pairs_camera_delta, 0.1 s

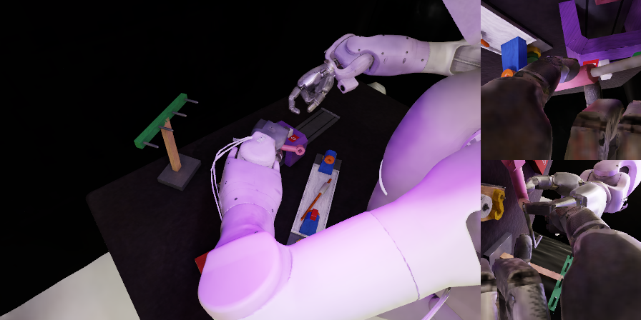R 185 -144 800, -22 95 -22, 67 -1 -74, 29, tips -57 -75 197, -50 -109 196, -28 -77 100, -9 -79 93, 10 -87 83. L 115 -39 795, 17 23 96, 9 -97 21, 13, tips -45 85 193, -46 107 194, -23 75 103, -3 77 97, 16 85 87. Camera 703, -1 -66 -75

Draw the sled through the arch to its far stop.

R: position x=+4 y=+3 z=+0 rotation rx=-4.7 ry=+1.8 rz=+0.5 grip=+3 index index_x=+0 index_y=+1 index_z=+0 little little_x=+0 little_y=+0 little_z=+0 | L: position x=+7 y=-9 z=+0 rotation rx=+0.6 ry=+1.3 rz=+3.8 grip=-13 thumb thumb_x=+0 thumb_y=+0 thumb_z=+0 little little_x=+0 little_y=+0 little_z=+0
